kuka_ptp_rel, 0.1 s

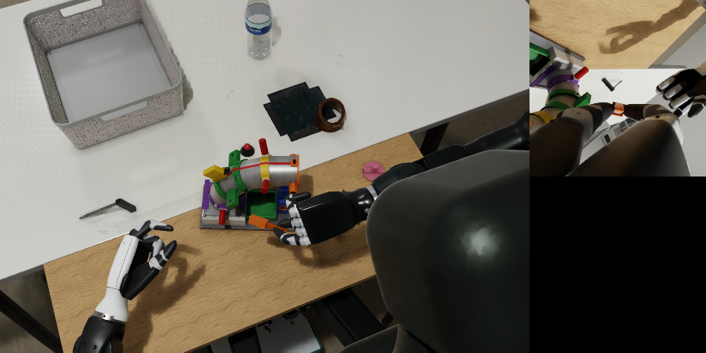R joints -76 -50 87 -32 -76 2 -1, 347 18 205, 37 68 -64, -53 72 45, 7, tips -22 61 215, -15 87 208, -21 60 145, -42 70 137, -64 81 133. L joints -10 35 -2 -9 -45 4 -27, 385 188 242, 2 -82 57, 99 -8 -14, 20, tips 24 97 184, 18 139 182, 26 99 132, 45 106 120, 66 117 112. Camera -4 184 1107, 44 -18 -88, -38 -93 0

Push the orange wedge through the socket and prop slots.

R: PTP_REL {A1 0.07, A2 -0.67, A3 0.02, A4 0.06, A5 -3.18, A6 0.09, A7 -1.56}
R: GRIP(0.0)
L: PTP_REL {A1 -2.00, A2 -0.20, A3 -1.39, A4 1.48, A5 0.09, A6 0.41, A7 -1.77}
L: GRIP(28.5)
